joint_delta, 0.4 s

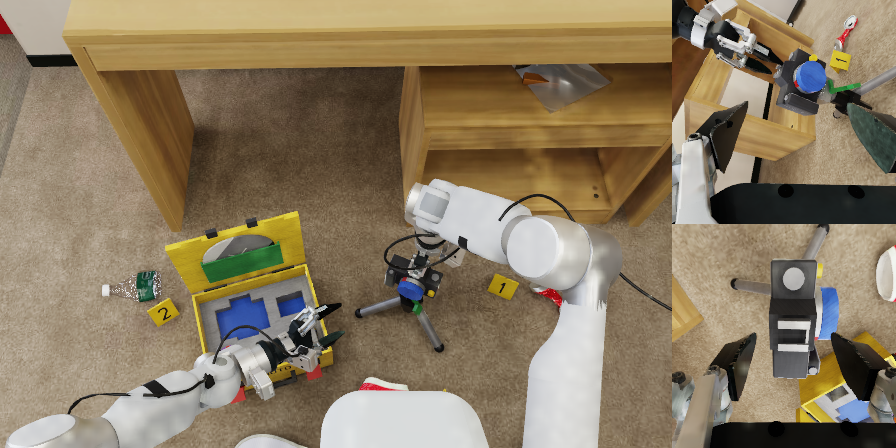R joints 52 83 -126 73 -83 33 29, 553 -124 307, 2 2 -100, -91 41 -1, 61. L joints 24 -27 54 -98 21 -21 -23, 422 58 318, 52 -83 -20, -44 -6 -89, 82. Camera -8 50 1581, 47 1 -88, 0 -100 -1

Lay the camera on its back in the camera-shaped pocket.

R476494514488491500489501 L500500500500500500500499
